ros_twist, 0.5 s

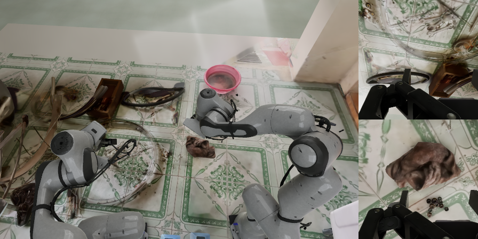R 477 -112 198, 1 4 -100, 69 72 3, 89. L 351 363 392, 47 -2 -88, 1 100 -1, 88. Camera -125 32 1241, 56 -2 -83, -8 -100 -2

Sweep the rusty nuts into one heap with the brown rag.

right_twist: {linear: {x: -0.048, y: -0.012, z: 0.112}, angular: {x: 0.00, y: -0.01, z: 0.01}}
right_gripper: {position: 0.089}
left_twist: {linear: {x: 0.000, y: 0.000, z: 0.000}, angular: {x: 0.00, y: 0.00, z: 0.00}}
left_gripper: {position: 0.088}
